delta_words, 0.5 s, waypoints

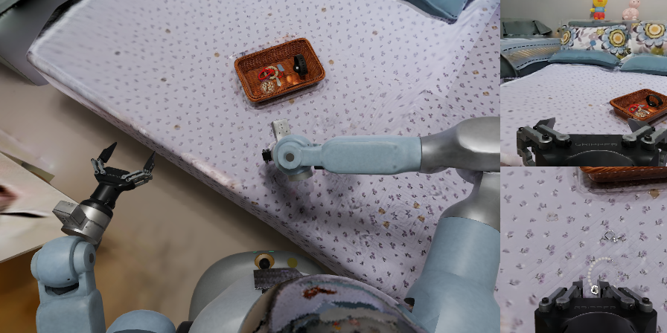R 71 883 355, -11 92 38, 96 0 27, 22. L -286 662 283, 25 26 93, 97 -3 -25, 104. Camera 926, 0 94 33, 100 0 0

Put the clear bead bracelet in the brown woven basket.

R left 2 down 31 away 8 tipaway 0 close 1
